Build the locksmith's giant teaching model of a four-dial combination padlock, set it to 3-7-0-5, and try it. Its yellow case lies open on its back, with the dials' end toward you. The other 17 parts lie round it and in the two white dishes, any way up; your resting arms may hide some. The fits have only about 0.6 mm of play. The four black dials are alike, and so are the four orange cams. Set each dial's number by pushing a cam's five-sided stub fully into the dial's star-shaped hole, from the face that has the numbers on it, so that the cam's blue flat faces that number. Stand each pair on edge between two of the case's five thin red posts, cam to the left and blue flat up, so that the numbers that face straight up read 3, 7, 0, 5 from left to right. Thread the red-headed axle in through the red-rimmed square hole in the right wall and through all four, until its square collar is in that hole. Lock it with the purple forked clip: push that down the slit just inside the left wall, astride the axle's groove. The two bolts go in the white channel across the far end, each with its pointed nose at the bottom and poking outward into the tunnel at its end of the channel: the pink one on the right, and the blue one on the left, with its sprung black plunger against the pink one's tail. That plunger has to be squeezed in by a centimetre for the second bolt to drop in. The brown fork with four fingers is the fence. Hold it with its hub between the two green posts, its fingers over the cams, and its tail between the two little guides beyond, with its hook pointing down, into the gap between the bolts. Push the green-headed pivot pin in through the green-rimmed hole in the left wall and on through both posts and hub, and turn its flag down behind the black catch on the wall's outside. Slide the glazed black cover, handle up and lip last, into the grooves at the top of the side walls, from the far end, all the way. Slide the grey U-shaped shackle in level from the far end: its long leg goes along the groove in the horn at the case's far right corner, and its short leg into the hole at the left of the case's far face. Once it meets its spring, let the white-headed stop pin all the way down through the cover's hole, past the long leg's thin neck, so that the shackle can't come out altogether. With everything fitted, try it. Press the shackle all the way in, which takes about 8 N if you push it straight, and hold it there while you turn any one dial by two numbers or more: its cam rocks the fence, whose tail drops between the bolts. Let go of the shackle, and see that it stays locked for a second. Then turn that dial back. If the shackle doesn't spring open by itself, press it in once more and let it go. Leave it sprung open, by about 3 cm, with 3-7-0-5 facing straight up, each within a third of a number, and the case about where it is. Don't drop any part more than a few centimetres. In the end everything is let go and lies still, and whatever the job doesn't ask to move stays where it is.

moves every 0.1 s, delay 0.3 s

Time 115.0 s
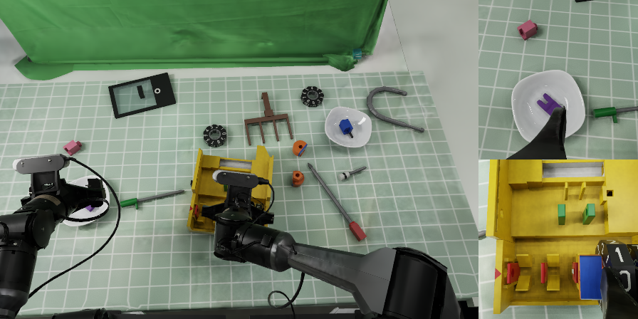C564 R500688318513585551599493487016 L416670318492578562599503510076

hold
hold
hold
R500502501
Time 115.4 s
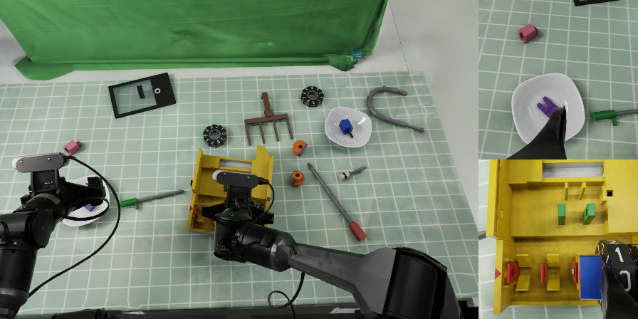C564 R500688318513585551599493487016 L416670319492577563599503510076

R500504501499500501490
R499507501
R498508501
R500507501
R502506502
R502505502
